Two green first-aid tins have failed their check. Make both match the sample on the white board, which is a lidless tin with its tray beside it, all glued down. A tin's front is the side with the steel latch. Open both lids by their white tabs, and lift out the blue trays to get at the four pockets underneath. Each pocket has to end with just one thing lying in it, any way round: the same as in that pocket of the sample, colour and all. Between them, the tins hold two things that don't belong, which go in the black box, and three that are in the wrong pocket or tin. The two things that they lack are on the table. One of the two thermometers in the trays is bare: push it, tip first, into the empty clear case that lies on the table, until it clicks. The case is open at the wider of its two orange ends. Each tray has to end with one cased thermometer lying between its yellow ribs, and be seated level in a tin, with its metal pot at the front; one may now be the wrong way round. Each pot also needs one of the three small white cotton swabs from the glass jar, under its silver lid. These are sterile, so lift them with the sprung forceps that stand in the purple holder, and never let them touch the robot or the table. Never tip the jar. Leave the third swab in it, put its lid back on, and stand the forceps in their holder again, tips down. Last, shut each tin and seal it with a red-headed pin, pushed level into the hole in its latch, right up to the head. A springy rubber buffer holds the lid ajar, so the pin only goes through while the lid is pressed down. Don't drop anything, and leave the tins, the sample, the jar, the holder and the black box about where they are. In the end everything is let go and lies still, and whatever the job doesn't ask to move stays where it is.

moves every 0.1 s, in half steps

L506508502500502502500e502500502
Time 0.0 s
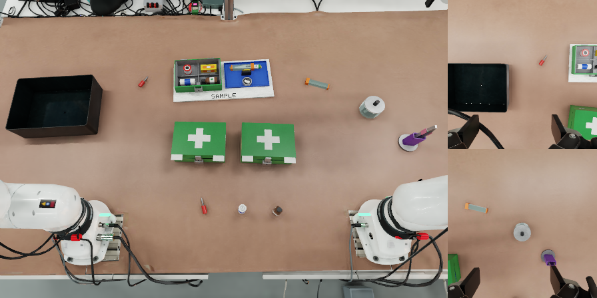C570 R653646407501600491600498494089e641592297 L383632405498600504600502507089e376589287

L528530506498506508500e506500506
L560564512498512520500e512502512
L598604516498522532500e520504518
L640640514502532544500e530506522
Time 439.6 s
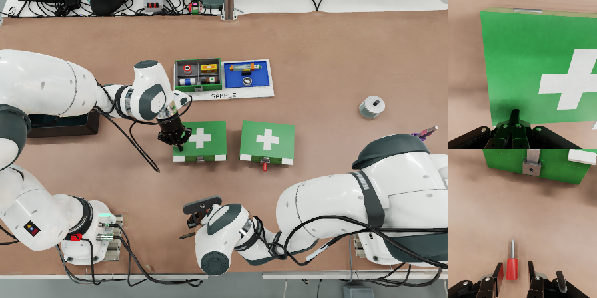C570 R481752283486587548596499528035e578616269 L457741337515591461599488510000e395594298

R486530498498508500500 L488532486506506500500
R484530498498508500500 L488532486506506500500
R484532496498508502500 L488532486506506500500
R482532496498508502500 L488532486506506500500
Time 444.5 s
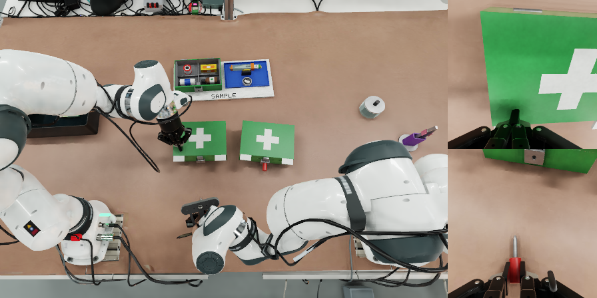C570 R478758283488587548597500525015e573622269 L457741337515591461599488510000e395594298

R504498500 L488532486506506500500
L488532486506506500500
L488532486506506500500
L488532486506506500500
L488532486506506500500
R498478498 L488532486506506500500
R498460498 L488532486506506500500
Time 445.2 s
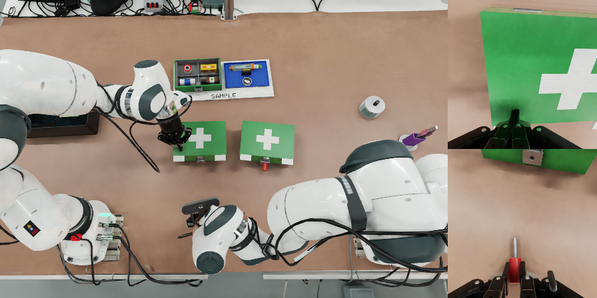C570 R479758283488587548597499525015e574621269 L457741337515591461599488510000e395594298

R496428520500508502490 L488532486506506500500
R494404542500514502490 L488532486506506500500
R490394576500522500490 L488532486506506500500
R486396606498528500490 L488532486506506500500
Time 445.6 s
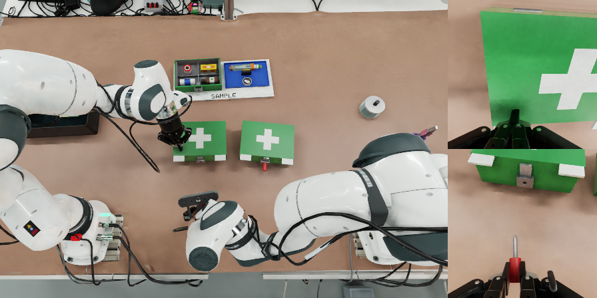C570 R479745289493586550598498517015e578616271 L457741337515591461599488510000e395594298

R480424616498530502490 L488532486506506500500
R472454616498530502490 L488532486506506500500
R472532582500520502490 L488532486506506500500
R472598548500512502490 L488532486506506500500
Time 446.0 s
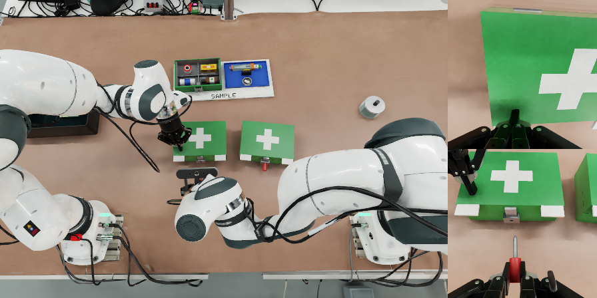C570 R480736304500587550600498504015e580614275 L457741337515591461599488510000e395594298

R472624530502506502490 L488532486506506500500
R464628530 L488532486506506500500
R458590534502502506490 L488532486506506500500
R454550540504502508490 L488532486506506500500
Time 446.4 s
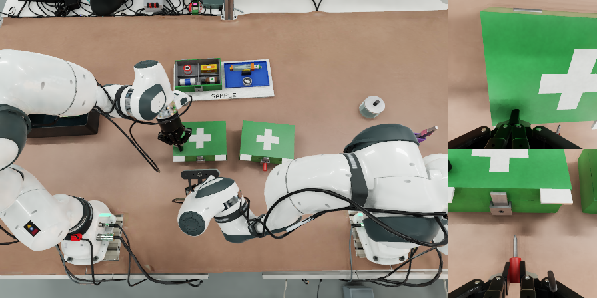C570 R481752307503587549600495502015e574620276 L457741337515591461599488510000e395594298

R454520534504500510490 L488532486506506500500
R456508528502500510490 L488532486506506500500
R460506524502498510490 L488532486506506500500
R464510520502498508490 L488532486506506500500
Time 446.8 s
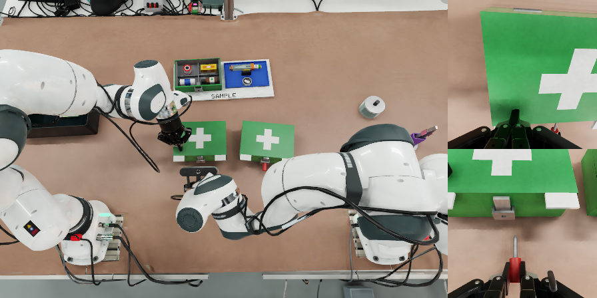C570 R480752309503587549600496501015e573622277 L457741337515591461599488510000e395594298

R466512518502498508490 L488532486506506500500
R466512516502498508490 L488532486506506500500
R466512516502498508490 L488532486506506500500
R468512516502498508490 L488532486506506500500
R468512516502498508490 L488532486506506500500
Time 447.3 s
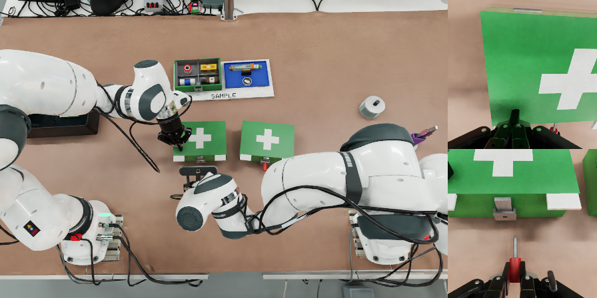C570 R479752309502587549600497501015e573622277 L457741337515591461599488510000e395594298

R470512516504498506490 L488532486506506500500
R474512514504498506490 L488532486506506500500
R474514512504498504490 L488532486506506500500
R474514512504498504490 L488532486506506500500
R474514512504498504490 L488532486506506500500
R476512512504498504490 L488532486506506500500
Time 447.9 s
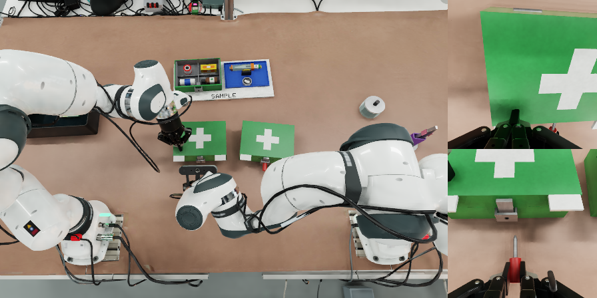C570 R478752310502587548600497501015e573622277 L457741337515591461599488510000e395594298

R476512512504498504490 L488532486506506500500
R478512512 L488532486506506500500
R482510510 L488532486506506500500
R484508510 L488532486506506500500
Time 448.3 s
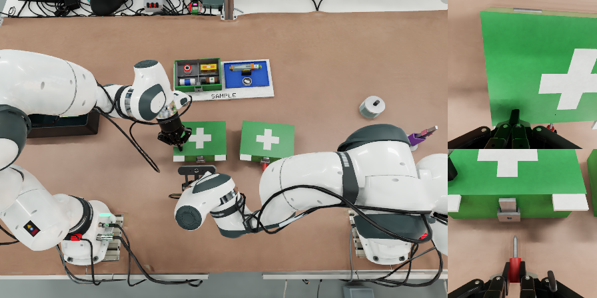C570 R478753310502587549600497501015e572623277 L457741337515591461599488510000e395594298

R484506510 L488532486506506500500
R484506510 L488532486506506500500
R484506510 L488532486506506500500
R486506510 L488532486506506500500
R486506510 L488532486506506500500
R488508508 L488532486506506500500
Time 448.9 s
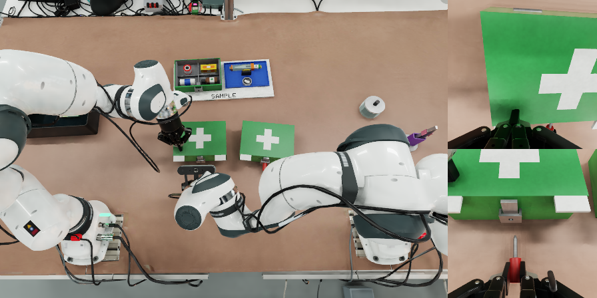C570 R477753311501587549600498502015e572623277 L457741337515591461599488510000e395594298

R488506506 L488532486506506500500
R488506504 L488532486506506500500
R488506504 L488532486506506500500
R490504504 L488532486506506500500
R490504504 L488532486506506500500
R490504504 L488532486506506500500
R490504504 L488532486506506500500
R490504504 L488532486506506500500
R492506504 L488532486506506500500
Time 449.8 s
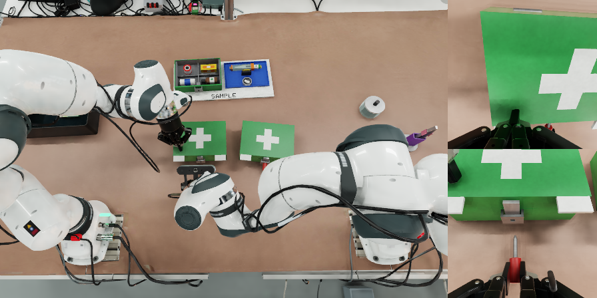C570 R476753311501587550600498502015e572624277 L457741337515591461599488510000e395594298

R494506502 L488532486506506500500
R496504502 L488532486506506500500
L488532486506506500500
L488532486506506500500
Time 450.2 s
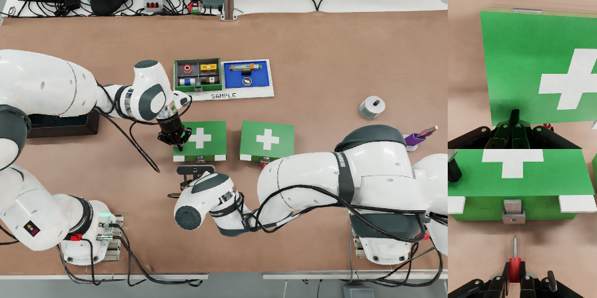C570 R476754311500587550600499502015e571624278 L457741337515591461599488510000e395594298

L488532486506506500500
L488532486506506500500
L488532486506506500500
R500498506 L488532486506506500500
R498498512 L488532486506506500500
R496496516 L488532486506506500500
R496496518 L488532486506506500500
R496498512 L488532486506506500500
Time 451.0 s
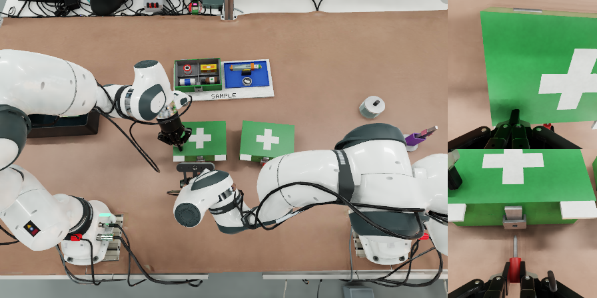C570 R475753313500587550600500501015e571624278 L457741337515591461599488510000e395594298

R498498506 L488532486506506500500
L488532486506506500500
L488532486506506500500
L488532486506506500500
L488532486506506500500
L488532486506506500500
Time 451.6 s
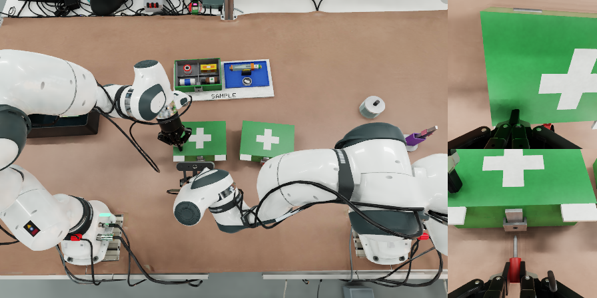C570 R475753314500587550600500501015e571624279 L457741337515591461599488510000e395594298

L488532486506506500500
R500500504 L488532486506506500500
R500502510 L488532486506506500500
R500502516 L488532486506506500500
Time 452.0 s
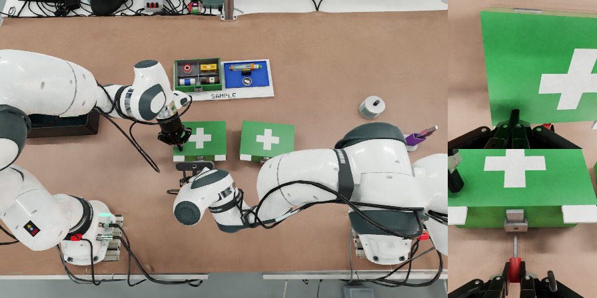C570 R475753314500587550600499502015e571624279 L457741337515591461599488510000e395594298

R500502514 L488532486506506500500
R500502512 L488532486506506500500
R500502506 L488532486506506500500
L488532486506506500500
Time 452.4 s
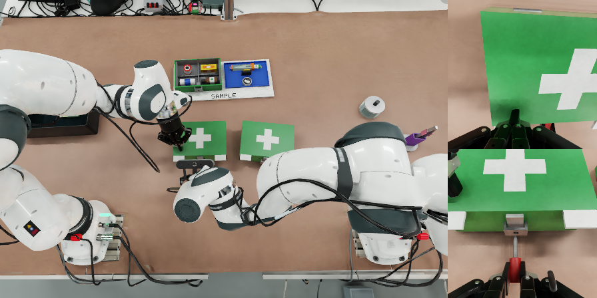C570 R475753316500587550600499502016e571625279 L457741337515591461599488510000e395594298

L488532486506506500500
L488532486506506500500
L488532486506506500500
L488532486506506500500
R500500504 L488532486506506500500
R500500508 L488532486506506500500
R500500512 L488532486506506500500
R500500512 L488532486506506500500
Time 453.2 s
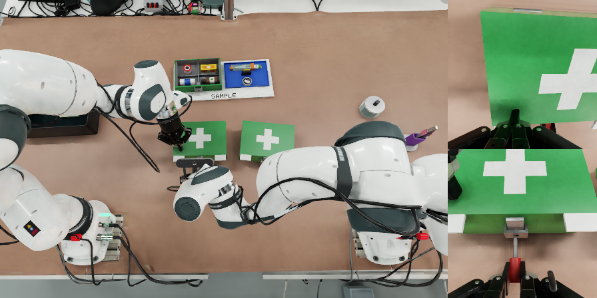C570 R475753317500587550600499502016e571625280 L457741337515591461599488510000e395594298

R502500514 L488532486506506500500
R502500512 L488532486506506500500
R500498514 L488532486506506500500
R500498518 L488532486506506500500
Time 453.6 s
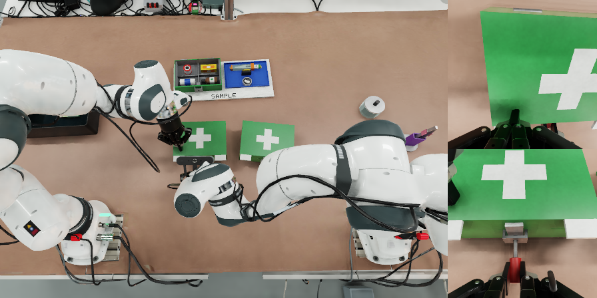C570 R475753319500587550600499502015e571625281 L457741337515591461599488510000e395594298

R500498520 L488532486506506500500
R500498520 L488532486506506500500
R500498516 L488532486506506500500
R500498514 L488532486506506500500
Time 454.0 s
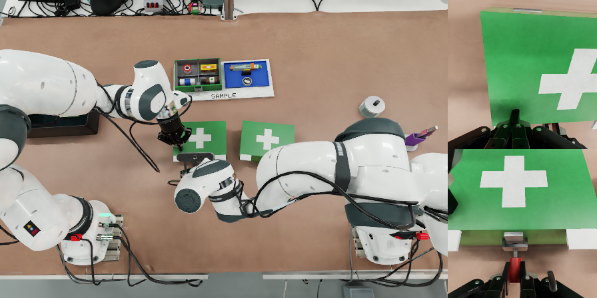C570 R475753322500587550600499502015e571625282 L457741337515591461599488510000e395594298

R500498516 L488532486506506500500
R500498512 L488532486506506500500
R500498514 L488532486506506500500
R500498516 L488532486506506500500
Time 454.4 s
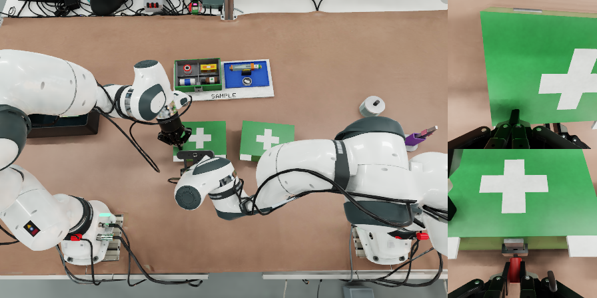C570 R475753324500587550600499502015e571625282 L457741337515591461599488510000e395594298

R500498516 L488532486506506500500
R500498518 L488532486506506500500
R500498518 L488532486506506500500
R500498522 L488532486506506500500
R500498528 L488532486506506500500
R500498532 L488532486506506500500
R500498536 L488532486506506500500
R500496542 L488532486506506500500
